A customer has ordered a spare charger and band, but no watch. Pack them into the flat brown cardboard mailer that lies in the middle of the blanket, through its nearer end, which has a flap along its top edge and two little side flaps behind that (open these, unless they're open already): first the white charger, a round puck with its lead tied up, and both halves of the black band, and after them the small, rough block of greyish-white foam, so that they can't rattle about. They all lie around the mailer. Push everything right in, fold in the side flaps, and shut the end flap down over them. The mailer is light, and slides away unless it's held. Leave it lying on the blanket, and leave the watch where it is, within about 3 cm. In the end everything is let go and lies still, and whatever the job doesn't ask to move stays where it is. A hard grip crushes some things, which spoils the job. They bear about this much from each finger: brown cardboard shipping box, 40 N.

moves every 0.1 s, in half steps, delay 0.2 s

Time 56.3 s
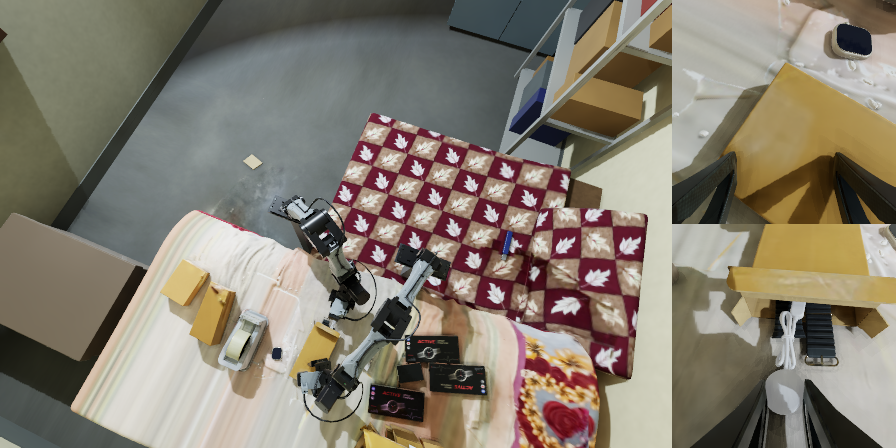C573 R500827253475567430405499532027 L475826202441580499491495599071

R488522464508492499500 L507524512504500494500
R490518463508492499500 L507524512504500494500
R490518463508492499500 L507524512504500494500
R496518478507492497500 L507524512504500494500
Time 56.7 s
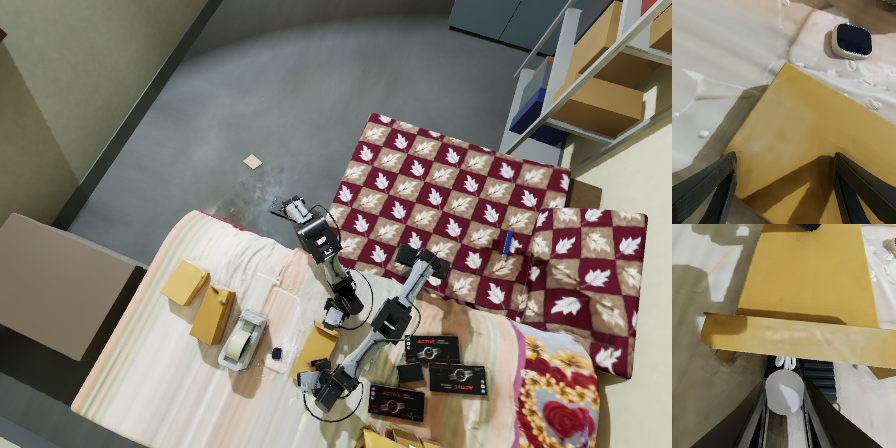C573 R496828245475567430405499532027 L475826202441580499491495599071

R502520495508492499500 L507524512504500494500
R506520504506492500518 L507524512504500494500
R508516503506494498518 L507524512504500494500
R506516504506496498510 L507524512504500494500
